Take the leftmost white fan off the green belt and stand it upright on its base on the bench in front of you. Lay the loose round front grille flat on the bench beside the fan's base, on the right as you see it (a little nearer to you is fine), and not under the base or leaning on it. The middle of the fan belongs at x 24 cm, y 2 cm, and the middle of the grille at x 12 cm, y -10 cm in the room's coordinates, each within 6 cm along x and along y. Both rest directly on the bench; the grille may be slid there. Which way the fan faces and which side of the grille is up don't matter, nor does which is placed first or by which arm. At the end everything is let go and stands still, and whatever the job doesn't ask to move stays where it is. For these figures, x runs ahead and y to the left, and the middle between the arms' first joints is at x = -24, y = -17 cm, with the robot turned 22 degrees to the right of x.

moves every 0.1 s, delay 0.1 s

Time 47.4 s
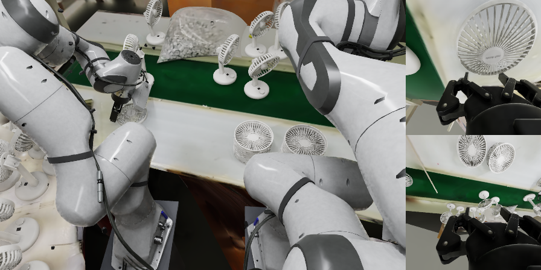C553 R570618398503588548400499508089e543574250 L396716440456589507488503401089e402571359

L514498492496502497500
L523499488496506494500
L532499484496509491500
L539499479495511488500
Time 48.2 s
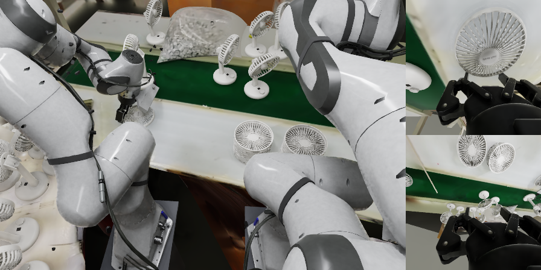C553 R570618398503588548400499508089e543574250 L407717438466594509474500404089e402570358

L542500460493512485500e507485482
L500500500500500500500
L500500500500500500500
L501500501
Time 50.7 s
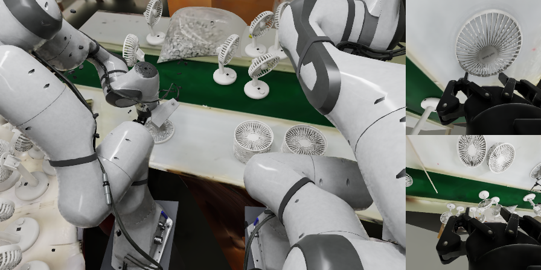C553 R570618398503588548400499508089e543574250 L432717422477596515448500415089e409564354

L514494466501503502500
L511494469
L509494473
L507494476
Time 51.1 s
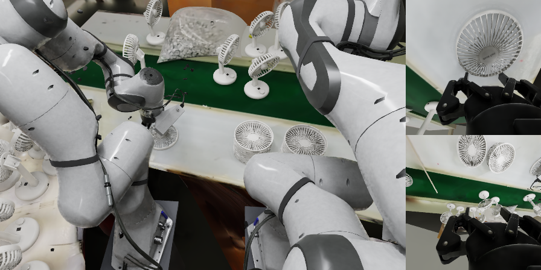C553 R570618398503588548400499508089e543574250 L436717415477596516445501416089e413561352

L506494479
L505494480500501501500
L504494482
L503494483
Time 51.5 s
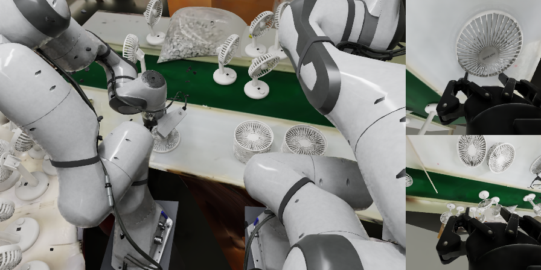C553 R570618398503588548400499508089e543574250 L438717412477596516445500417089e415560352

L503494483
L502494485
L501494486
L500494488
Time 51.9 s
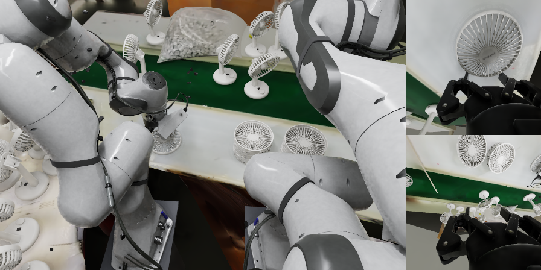C553 R570618398503588548400499508089e543574250 L440717410478596515444500417089e416560352

L499494489
L499494490
L499494490
L498494491
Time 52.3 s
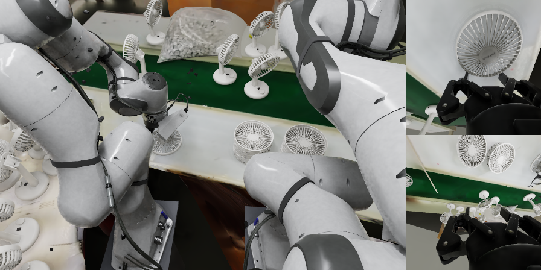C553 R570618398503588548400499508089e543574250 L440717409478596515444500417089e416559351

L496494495
L494495500
L495496502
L497498503e505498499
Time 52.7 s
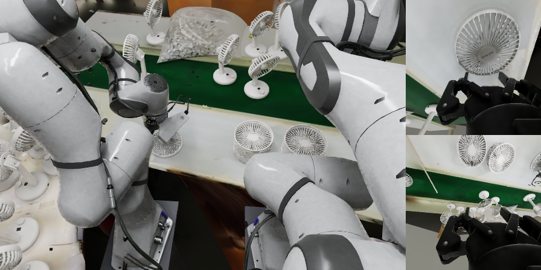C553 R570618398503588548400499508089e543574250 L440716407476596516444500417089e420557350

L499500502
hold
L501502500
L501502500
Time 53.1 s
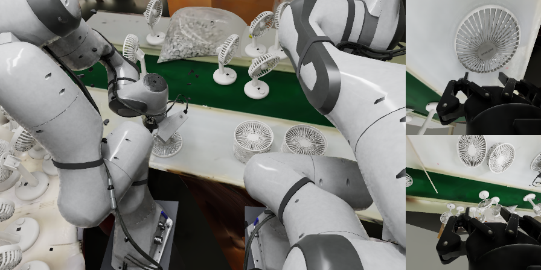C553 R570618398503588548400499508089e543574250 L439715407476596517444500417089e421556349

L502502500
L502502501
L502502501
L502501501
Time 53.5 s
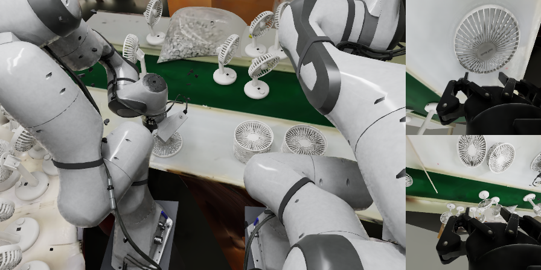C553 R570618398503588548400499508089e543574250 L439715407476596516444500417089e421556349

L502501502
L501501502
L501501502
hold
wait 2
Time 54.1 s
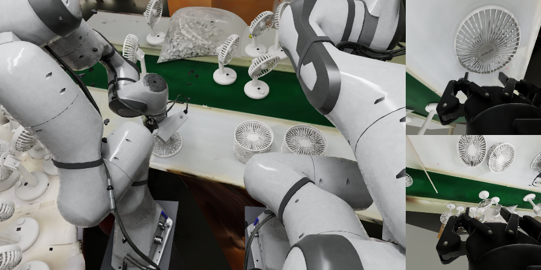C553 R570618398503588548400499508089e543574250 L439715407476596516444500417089e421556349

hold
hold
hold
hold
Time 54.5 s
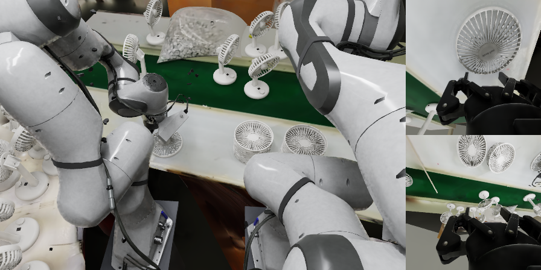C553 R570618398503588548400499508089e543574250 L440716408477596516444501417089e421557350

hold
L492493504
L486486508
L480464513
L476444515
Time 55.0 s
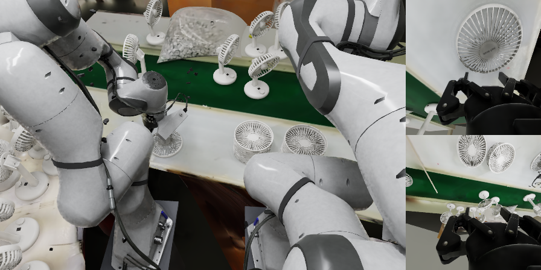C553 R570618398503588548400499508089e543574250 L439715409478596514445499416089e423556349

L475427521502506503500e627469427
L473417522502510506500e621474416
L477428518504510507500e602482425
L482416529505515506500e581487420
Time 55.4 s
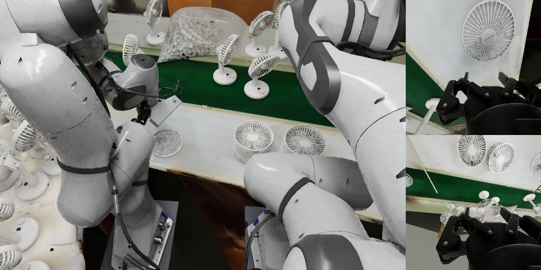C553 R570618398503588548400499508089e543574250 L435704413480598508444495417089e439550339

L488426526506514504500e558492429
L491422528504516503500e538495433
L494422528501518502500
L494424531498519502500
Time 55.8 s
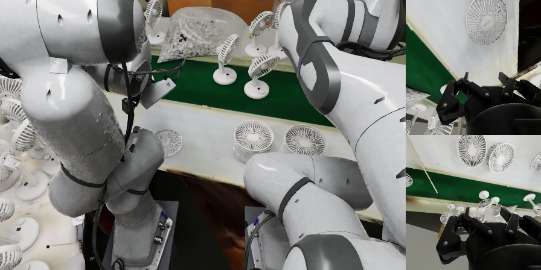C553 R570618398503588548400499508089e543574250 L432686422480597514435498424089e452548327

L494428535496519501500
L493432539494519501500
L492440546493520500500
L492446552493520500500
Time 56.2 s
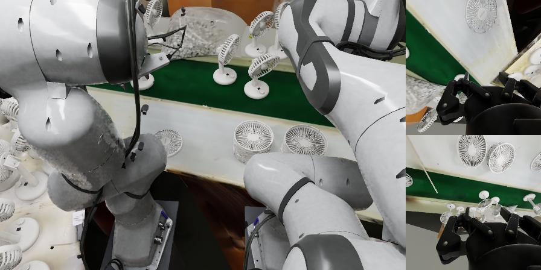C553 R570618398503588548400499508089e543574250 L431665433482597516421495438089e454548319

L491461553492521499500
L491475553491521499500
L492488543492517499500
L490495543492518499500
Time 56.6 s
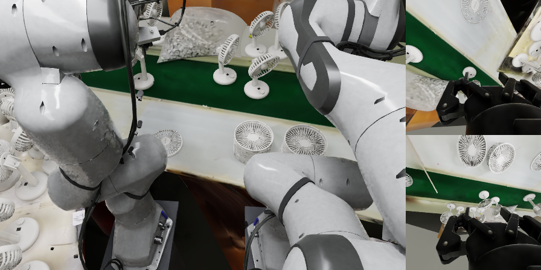C553 R570618398503588548400499508089e543574250 L430650449485598514409492459089e449548327

L489497545491519500500
L488498538492517501500
L486500542493517501500
L484502545493518501500
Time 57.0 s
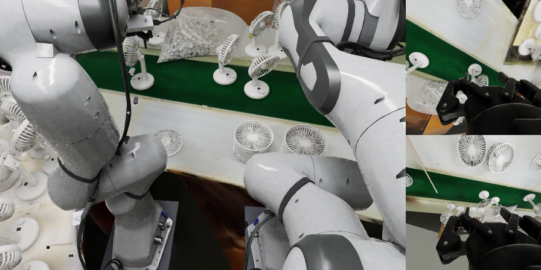C553 R570618398503588548400499508089e543574250 L429649459489599511404492474089e444549337

L484502541493516502500
L483505544493517502500
L483507546493517502500
L483508546494517502500
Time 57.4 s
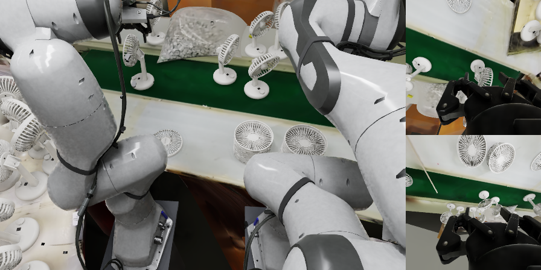C553 R570618398503588548400499508089e543574250 L428649470491599508401492492089e439553348

L483508543494515502500
L484507537495513502500
L485505532495511502500
L486503526496509502500
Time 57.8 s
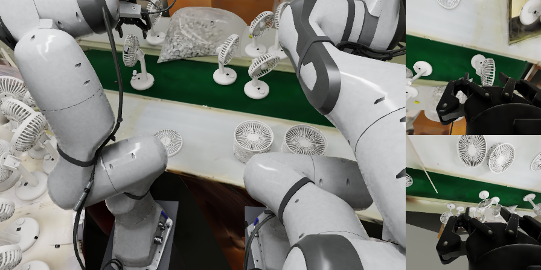C553 R570618398503588548400499508089e543574250 L426652482493600504401493509089e434559361

L487501521497507502500
L487501517497506503500
L488500512498504503500
L488500511498503503500
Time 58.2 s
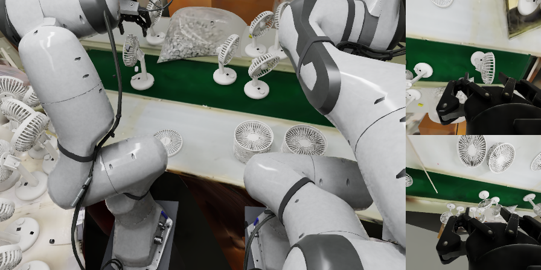C553 R570618398503588548400499508089e543574250 L425652487493600503401493515089e432563366

L488500510498503503500
L487500510498504503500
L487500510498504503500
L487500508498502503500
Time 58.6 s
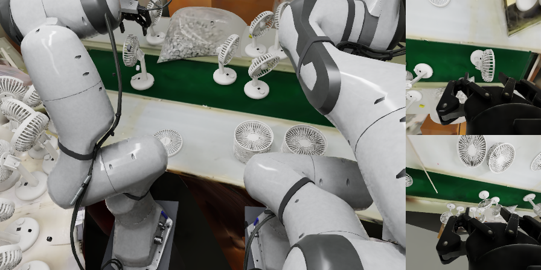C553 R570618398503588548400499508089e543574250 L425653489493600503402493518089e432565368

L487500506498501503500
L488499503498501503500
L488499502
L488499501
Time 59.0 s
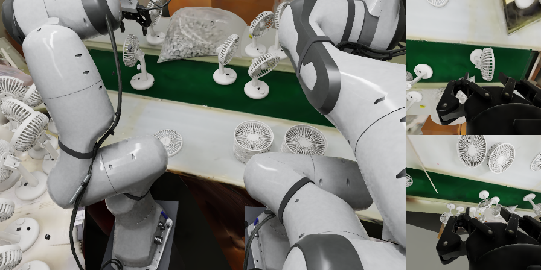C553 R570618398503588548400499508089e543574250 L424653490494600502402493520089e431566370

L488499501
L490499501
L493499501
L496500500
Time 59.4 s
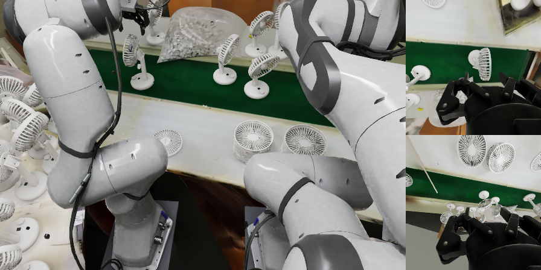C553 R570618398503588548400499508089e543574250 L422653490491600501403491521089e431567371

hold
hold
hold
hold
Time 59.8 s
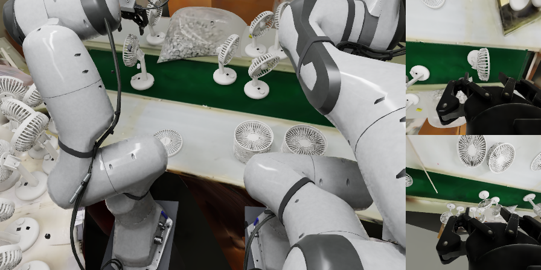C553 R570618398503588548400499508089e543574250 L421653491491600501403491521089e430567371

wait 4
L499507498500498500500
L498515498501497500500
L497528496501495500500
L495539496502493501500
L495537497502494501489
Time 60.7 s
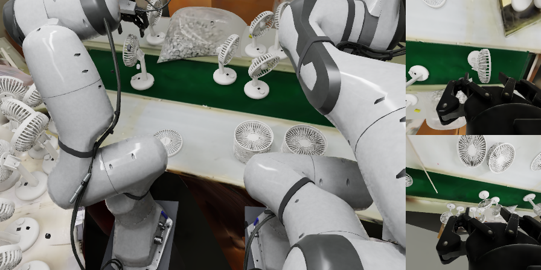C553 R570618398503588548400499508089e543574250 L421656490491600500402491518089e430568372

L496531498502495501489
L497519499502497501475
L497510500503498501484
L497505500503498501460
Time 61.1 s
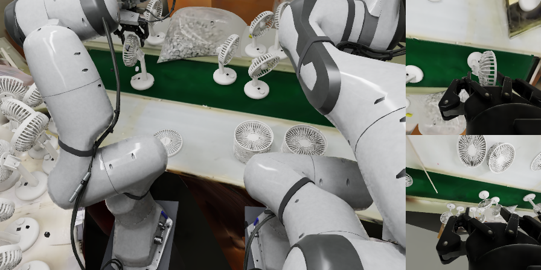C553 R570618398503588548400499508089e543574250 L420665489491600499401491515071e429569373

L497503500503499501460
L497502500502499501460
L498501500502499501460
L499501499502499501460
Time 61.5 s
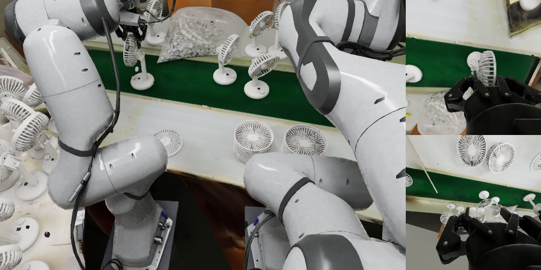C553 R570618398503588548400499508089e543574250 L420666489491600500401491514045e429569373

L499502499502499501460
L499501499502499501460
L499501499502499501460
L499499499
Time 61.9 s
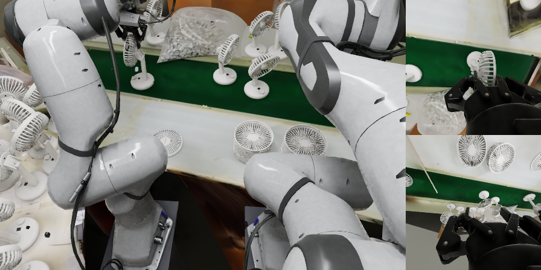C553 R570618398503588548400499508089e543574250 L420666489491600500401491514044e429569373

L499496499
L500488499
L499479499
L500470499
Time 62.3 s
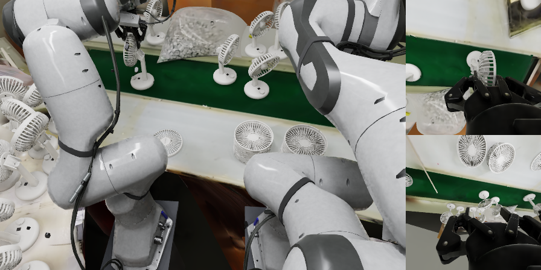C553 R570618398503588548400499508089e543574250 L420666489490600502401490513044e429568372

L500462499
L501466498
L502473498
L503481498
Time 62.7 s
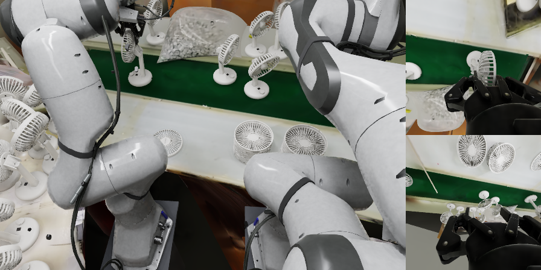C553 R570618398503588548400499508089e543574250 L419660489489599503401489512044e430567370

L504486499498501498490
L504488499498501498490
L504488499498501498490
L504489500498501498490
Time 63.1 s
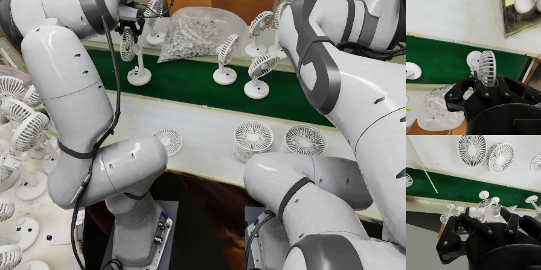C553 R570618398503588548400499508089e543574250 L419659489489599503401488512044e430566370

L504491500
L503495501
L502498501
hold
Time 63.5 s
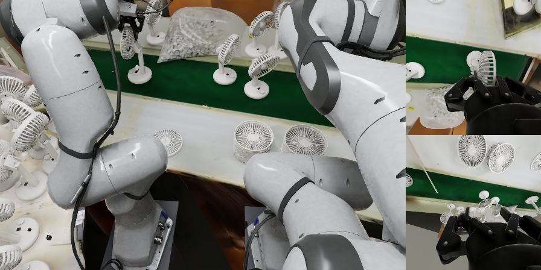C553 R570618398503588548400499508089e543574250 L420655489490599501401490513044e430566370

L500502500
L499503500
L499502500
L499502500
L499502500
L499502500
L499502500
L499502501
hold
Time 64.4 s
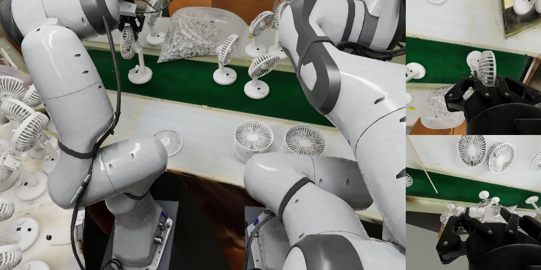C553 R570618398503588548400499508089e543574250 L420656489490600501401490513044e430566370

hold
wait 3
L500500493
L500500484
L499500469
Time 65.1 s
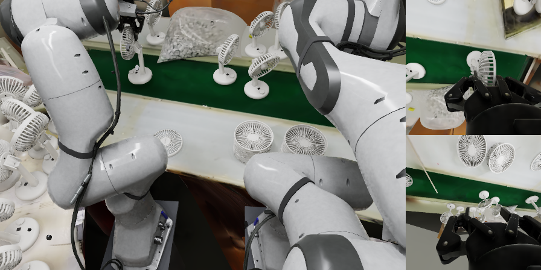C553 R570618398503588548400499508089e543574250 L420656489490600501401490513044e430566370

L498499456
L498497448
L498495442
L498495438
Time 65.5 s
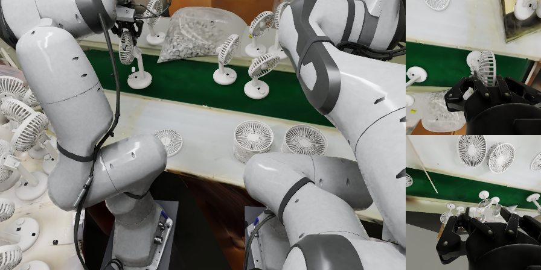C553 R570618398503588548400499508089e543574250 L419657481492600500401492513044e431562364

L498496438
L498497437
L497498436
L497498438
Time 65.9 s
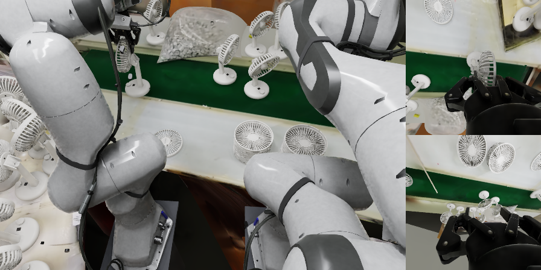C553 R570618398503588548400499508089e543574250 L419657467492600500401492513044e435555353

L497498438
L497497438
L496497439
L496497439
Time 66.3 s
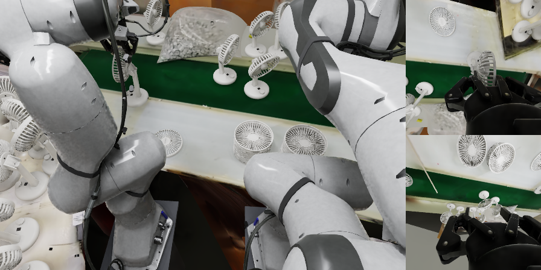C553 R570618398503588548400499508089e543574250 L419657452492600499401492514044e440550341

L495497439502499502490
L495497440503499502490
L494497440503500502490
L494497440503500502490
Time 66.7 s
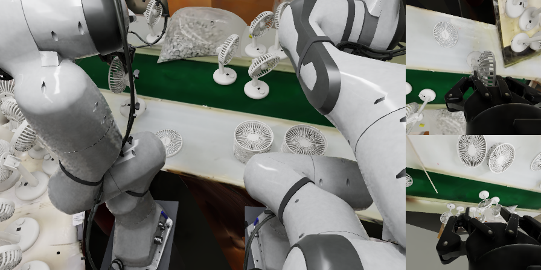C553 R570618398503588548400499508089e543574250 L418657437492600499401492514044e447548329

L495497443503500502490
L496504447503500502490
L498511452503500501490
L500516465503500501490e509503466
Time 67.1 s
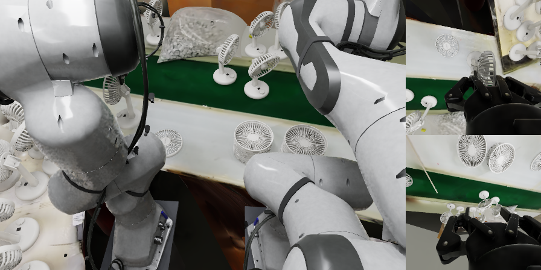C553 R570618398503588548400499508089e543574250 L417658423491600498401491514044e453547318

L501518477503500501490e503502478
L501515487503500501490
L501512493503500501490
L500508495
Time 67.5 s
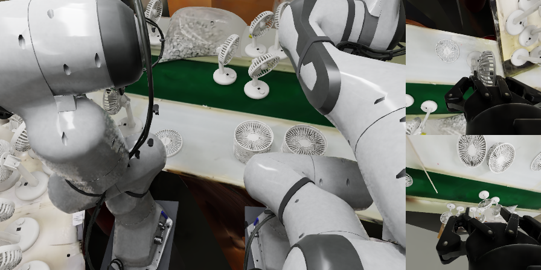C553 R570618398503588548400499508089e543574250 L417663417491600499401491514044e455548313

L499505496
L499504497
L500503497
L500502498502500501540
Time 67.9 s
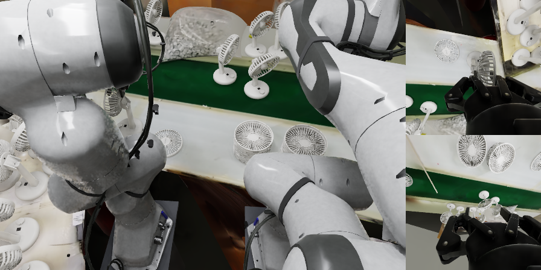C553 R570618398503588548400499508089e543574250 L417664416491600500401491514044e455548313

L500502498501500501540
L500501498501499501540
L500501497501499501537
L500498497501499501528
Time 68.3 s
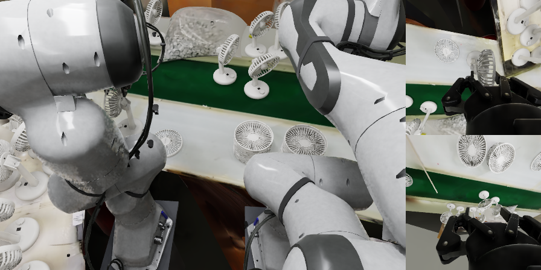C553 R570618398503588548400499508089e543574250 L417665417491600501401491514065e455548313

L500497496501499501519
L501490496501499501509
L501483495
L503466494
